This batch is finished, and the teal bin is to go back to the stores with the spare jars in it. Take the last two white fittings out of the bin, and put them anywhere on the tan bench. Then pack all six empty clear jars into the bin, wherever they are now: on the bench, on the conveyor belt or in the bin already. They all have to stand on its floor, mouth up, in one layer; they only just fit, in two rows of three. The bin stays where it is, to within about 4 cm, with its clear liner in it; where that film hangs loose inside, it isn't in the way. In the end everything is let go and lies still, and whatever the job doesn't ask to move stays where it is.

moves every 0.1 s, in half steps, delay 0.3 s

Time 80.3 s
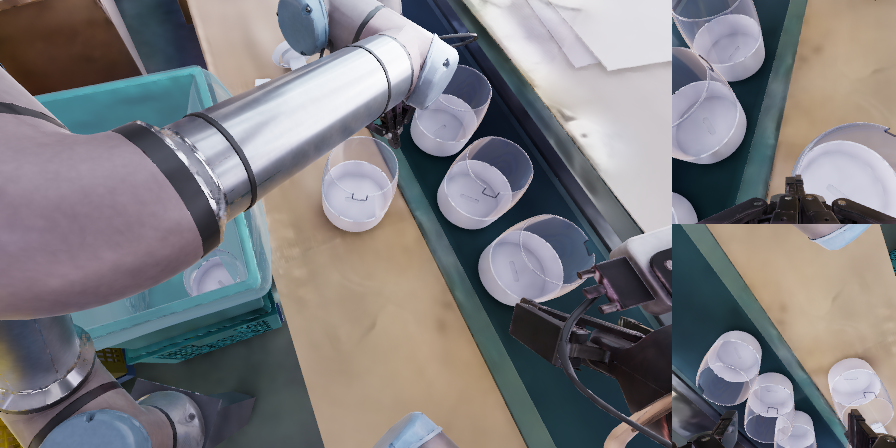C566 R556581265512588546402502520088 L533636353528590468414509449000

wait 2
L500498500500500500532
L500498500500500500532
L500498500500500500532
L500500500500500500532
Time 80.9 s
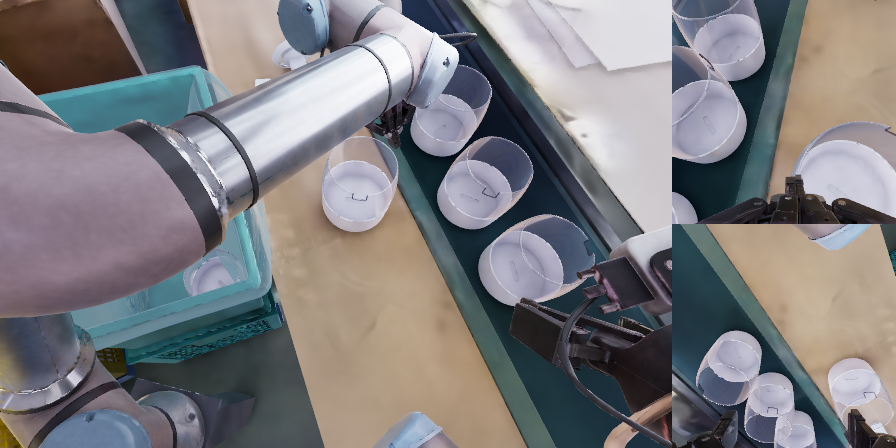C566 R556581265512588546402502520088 L533636354528590468414509449000

L500500500500500500518
hold
hold
hold
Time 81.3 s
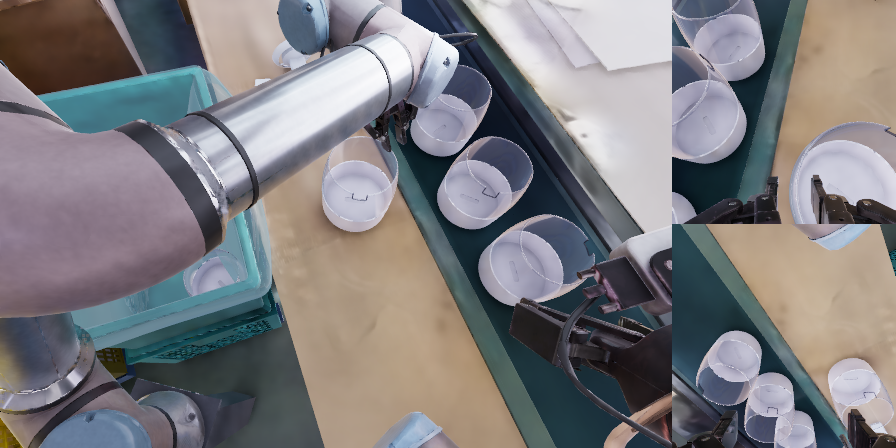C566 R556581265512588546402502520088 L533636354528590468414508449031

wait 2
L503520497
L508558491
L511580486
L511572486
L507554490
L504532493
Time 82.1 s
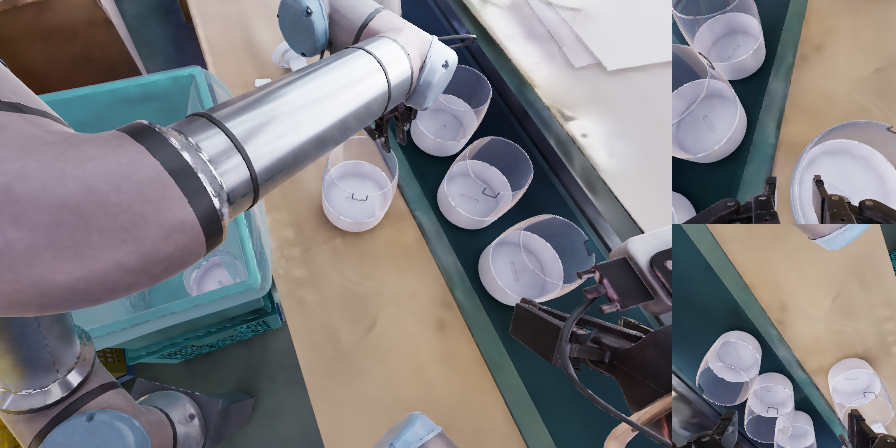C566 R556581265512588546402502520088 L533638353528590468414509449032

L503518495
L501510496
L501506498
L501504498
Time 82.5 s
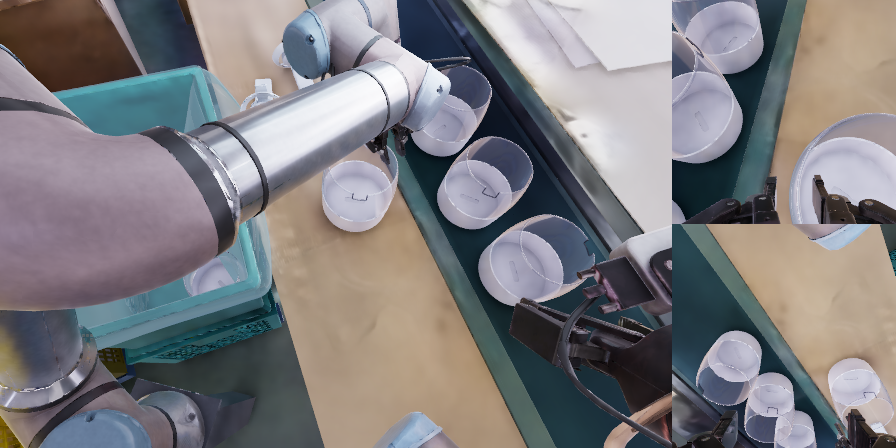C566 R556581265512588546402502520088 L534645352528590468414509449032

hold
hold
hold
hold
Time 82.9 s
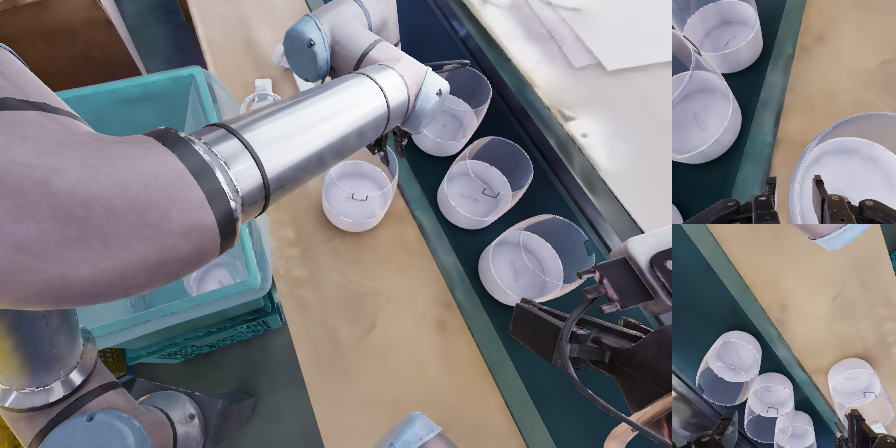C566 R556581265512588546402502520088 L534646352528590468414509449032

hold
L500498500500500500468
L500498500500500500468
L500498500500500500468
hold
L501496502500500500482
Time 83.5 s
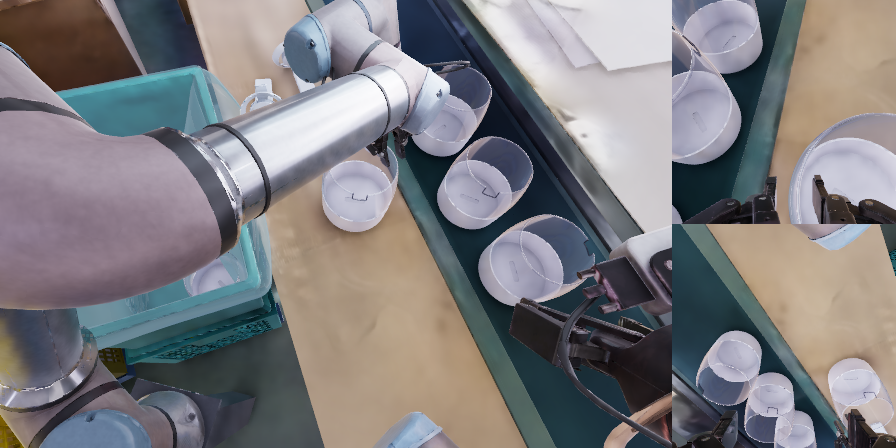C566 R556581265512588546402502520088 L534646352528590467414508449032

L501496502502500499493
L496474501502498499493
L494452500502498499493
L471420492
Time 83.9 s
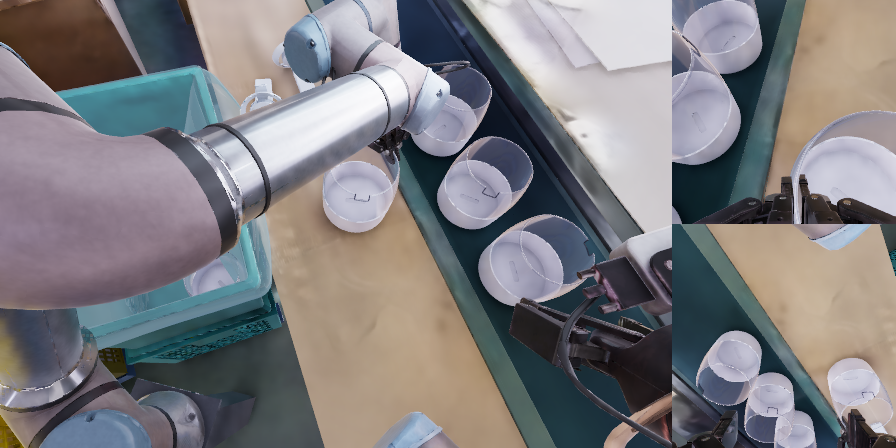C566 R556581265512588546402502520088 L534646352528590467414508449007

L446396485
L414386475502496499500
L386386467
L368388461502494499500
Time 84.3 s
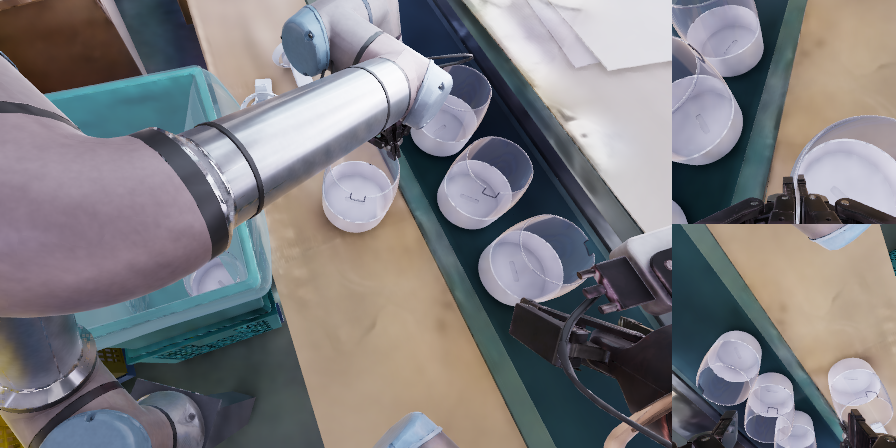C566 R556581265512588546402502520088 L533641351528590468415509449004

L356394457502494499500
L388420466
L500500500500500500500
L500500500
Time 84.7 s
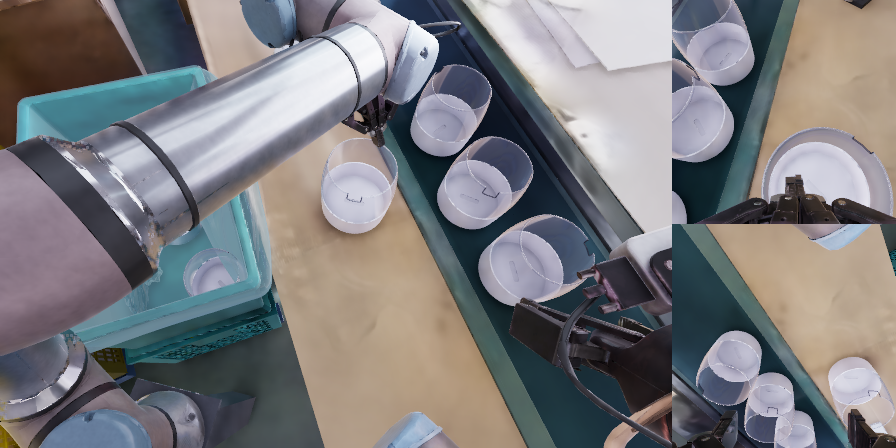C566 R556581265512588546402502520088 L523629349529591469415509448000

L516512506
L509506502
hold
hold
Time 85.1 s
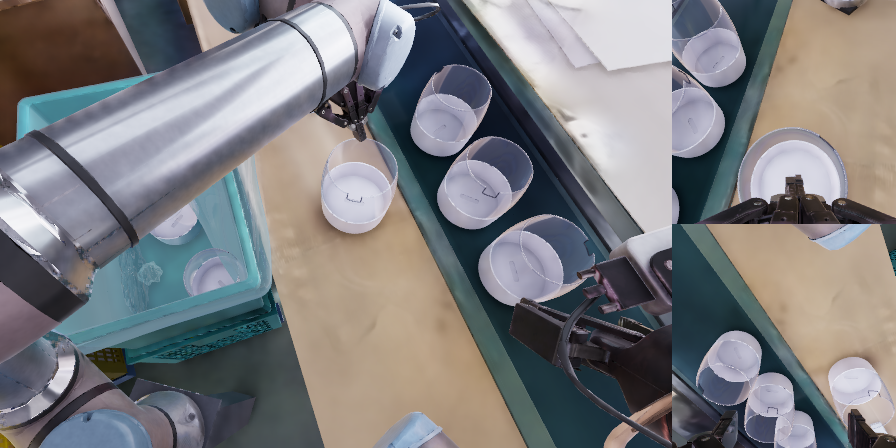C566 R556581265512588546402502520088 L514622346530591470416510447000

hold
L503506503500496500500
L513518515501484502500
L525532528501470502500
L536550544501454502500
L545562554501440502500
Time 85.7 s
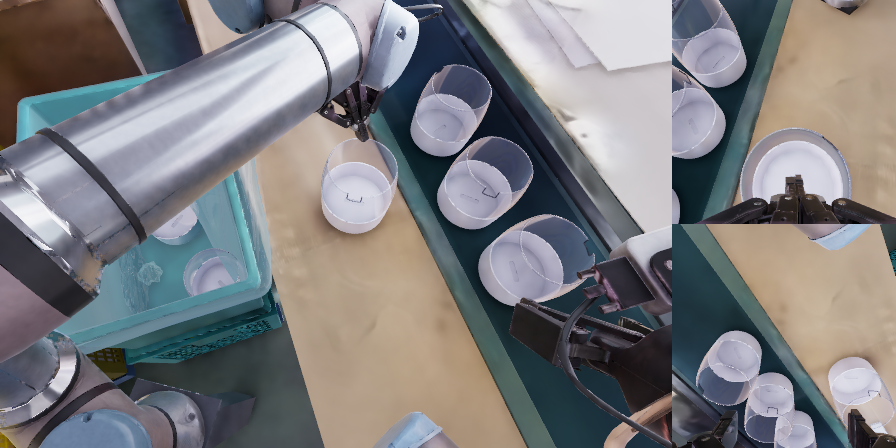C566 R556581265512588546402502520088 L515622347530591470416510447000

L549568561498432501500
L550568558498430499500
L544560552498436499500
L535548540498450499500
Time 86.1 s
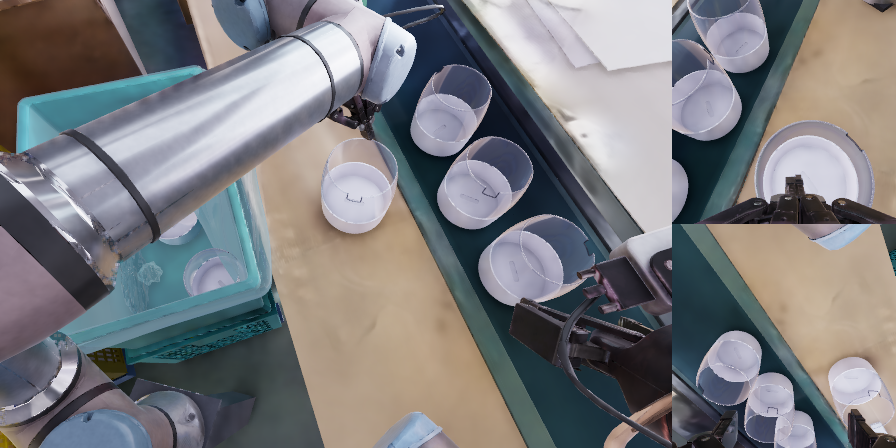C566 R556581265512588546402502520088 L519627351534591475426509433000

L522532525498466499500
L513520515498480499500
L506512507498490499500
L503508503
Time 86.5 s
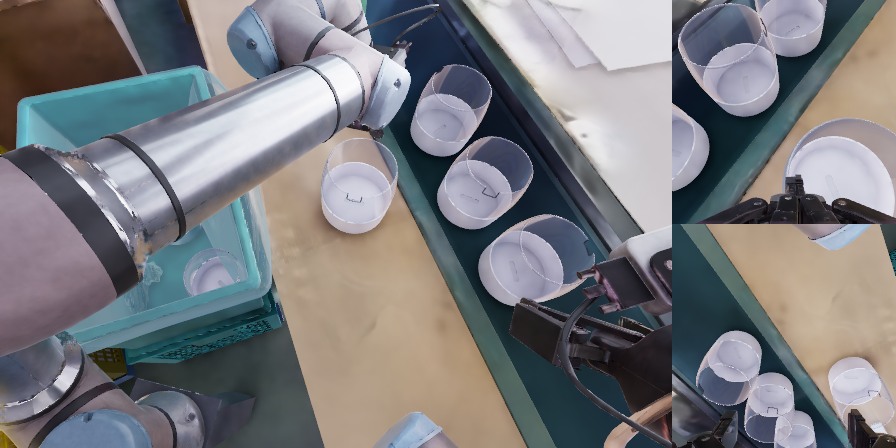C566 R556581265512588546402502520088 L524634358539591484446509416000

L501504502
hold
hold
hold
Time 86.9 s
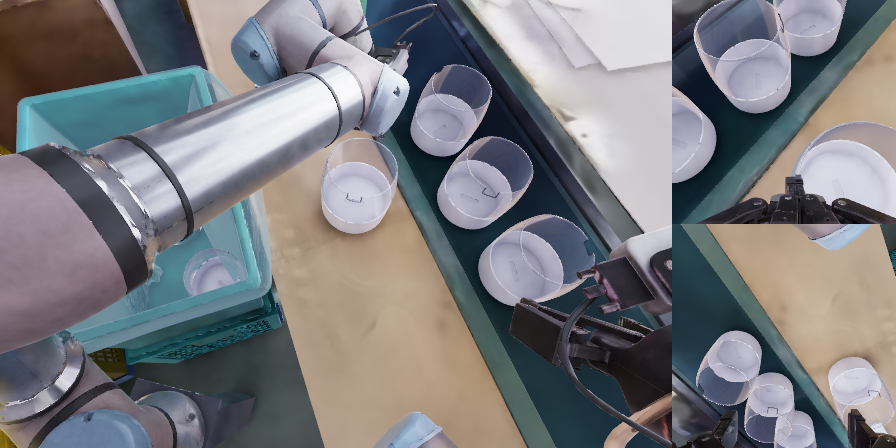C566 R556581265512588546402502520088 L526635359541590486451509413000

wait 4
L499500498502500499532
L499500498502500499532
L499500498502500499532
L500498500500500500532
